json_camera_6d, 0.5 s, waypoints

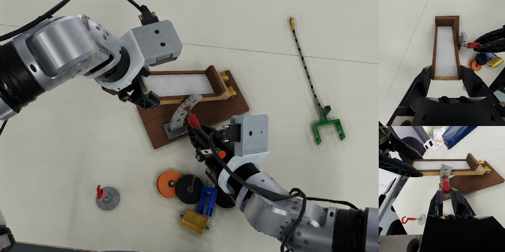R 12 6 629, -53 -58 62, 79 -7 61, 14. L -62 -58 613, 33 20 92, 39 86 -32, 52. Camera 681, 0 -35 -94
{"right": {"position": [0.012, 0.006, 0.629], "rotation": [0.313, -0.814, -0.489, 0.787, -0.066, 0.614], "gripper": 0.014}, "left": {"position": [-0.062, -0.058, 0.613], "rotation": [0.860, -0.467, -0.204, 0.392, 0.862, -0.321], "gripper": 0.052}}

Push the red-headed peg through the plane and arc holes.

{"right": {"position": [0.011, 0.003, 0.630], "rotation": [0.355, -0.821, -0.448, 0.753, -0.033, 0.658], "gripper": 0.000}, "left": {"position": [-0.062, -0.058, 0.612], "rotation": [0.861, -0.469, -0.200, 0.392, 0.860, -0.328], "gripper": 0.041}}
